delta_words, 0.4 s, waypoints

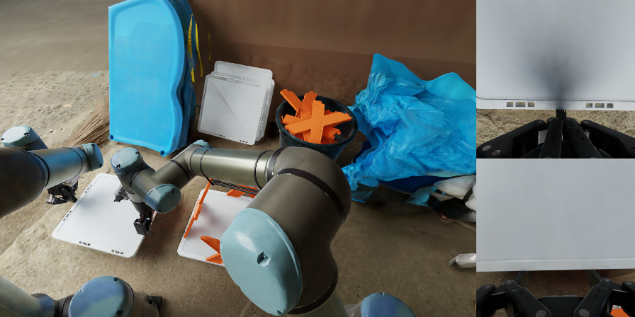R -278 794 430, 0 100 0, 24 0 97, 88. L -586 779 504, -1 100 0, -23 0 -97, 0. Camera 853, 0 74 67, 100 0 0

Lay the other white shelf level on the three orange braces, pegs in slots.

R left 4 down 22 tipaway 0 open 1 L right 2 down 24 near 2 tipright 1 close 1
